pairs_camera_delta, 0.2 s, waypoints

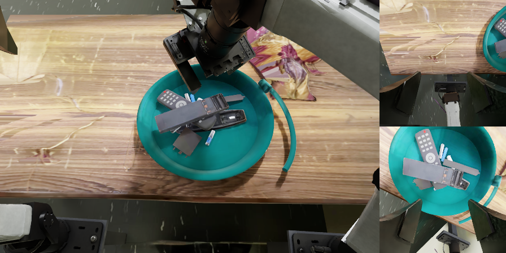R 42 -101 490, -19 10 98, 85 -48 21, 87. L -336 -133 386, 3 -2 100, 100 3 -3, 87. Camera 599, -2 -43 -90

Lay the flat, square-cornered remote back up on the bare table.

R: position x=-12 y=-4 z=+2 rotation rx=+0.7 ry=-0.2 rz=-0.2
